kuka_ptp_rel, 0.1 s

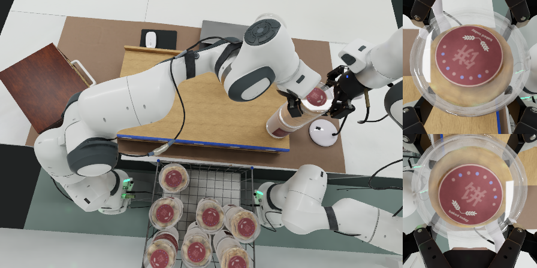R joints 65 -59 -31 -121 -27 71 -50, 305 -400 398, -1 4 -100, 100 -3 -1, 87. L joints -45 21 -29 -75 -8 129 29, 306 -326 389, -2 -63 -77, -100 2 1, 87. Camera 2 -1 970, 27 -2 -96, 8 -100 4

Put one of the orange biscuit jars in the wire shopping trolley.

R: PTP_REL {A1 -1.30, A2 -1.30, A3 1.54, A4 -1.26, A5 1.03, A6 -0.52, A7 0.63}
R: GRIP(77.1)
L: PTP_REL {A1 -0.45, A2 -1.28, A3 -0.20, A4 -1.87, A5 -0.30, A6 1.09, A7 -0.65}
L: GRIP(77.1)
